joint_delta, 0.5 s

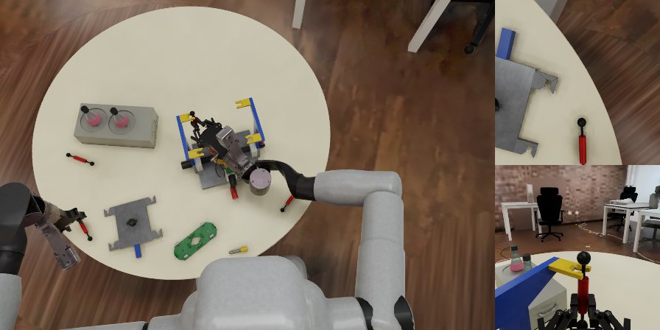R joints 69 20 -109 -84 70 -28 -33, 552 105 191, 78 63 2, 63 -78 0, 11. L joints 1 84 10 -90 23 -57 -70, 323 501 83, 1 0 -100, -48 87 -1, 32. Camera 63 -4 1176, 33 -2 -94, -11 -99 -2

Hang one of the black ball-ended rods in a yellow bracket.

R491483499517495497497489 L500500500500500500500499
